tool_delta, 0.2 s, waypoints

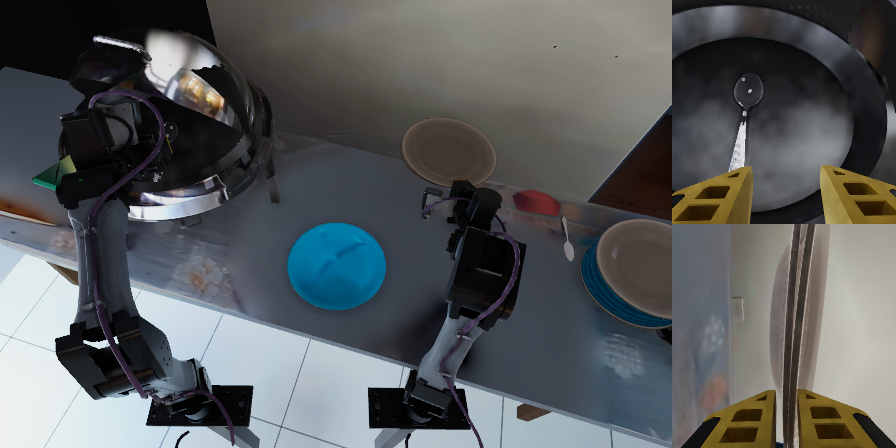R 321 796 664, -1 24 97, 2 -97 24, 7. L -353 579 577, 2 49 87, 98 -17 7, 34. Camera 941, 2 83 56, 100 -2 0

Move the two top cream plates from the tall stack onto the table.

R566484528502522492493 L480500499497497521501
